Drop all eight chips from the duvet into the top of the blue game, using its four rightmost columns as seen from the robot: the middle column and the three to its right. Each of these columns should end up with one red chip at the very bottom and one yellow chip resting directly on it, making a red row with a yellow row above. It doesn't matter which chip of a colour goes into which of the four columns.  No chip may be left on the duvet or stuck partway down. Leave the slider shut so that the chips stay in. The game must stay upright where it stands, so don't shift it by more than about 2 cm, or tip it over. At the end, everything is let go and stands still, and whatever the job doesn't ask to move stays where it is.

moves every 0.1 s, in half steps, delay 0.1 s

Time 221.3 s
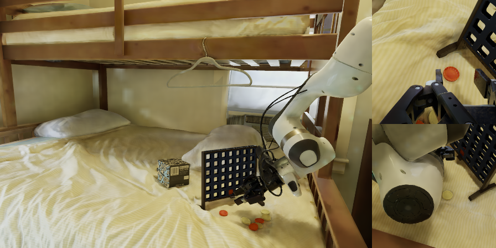C510 R549602443424563515511489599048e621465371

R495536512488522516500
R496534509491518513500
R498532509493514512500
R499532511494512510500
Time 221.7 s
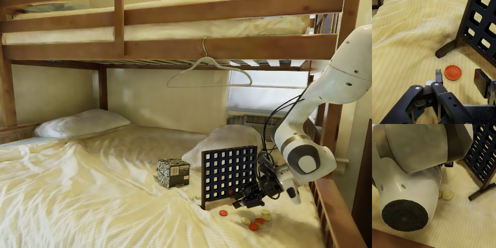C510 R548605443422560518520496598048e621468374

R499530511494512510500
R499530511494512510500
R498528509496512507500
R500522508498510507500
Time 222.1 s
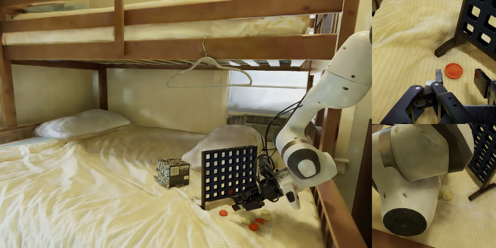C510 R548608443421558519523500597048e621470376

R500516506499506504500
R500512506501506504500
R500510508
R500510506
